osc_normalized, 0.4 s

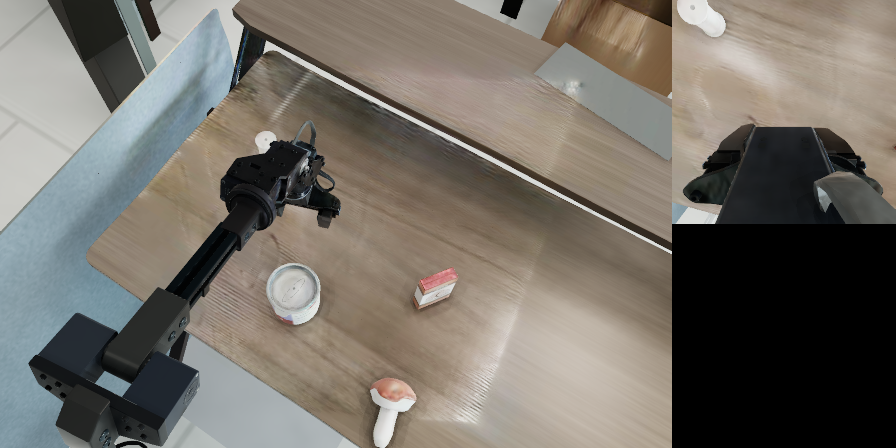R 381 69 99, 13 5 -99, 35 -94 0, 49. Camera 125 -160 765, 36 25 -90, 57 -82 0

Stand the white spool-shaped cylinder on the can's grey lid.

[0.153, 0.243, -0.022, 0.014, -0.025, 0.023, -1.00]
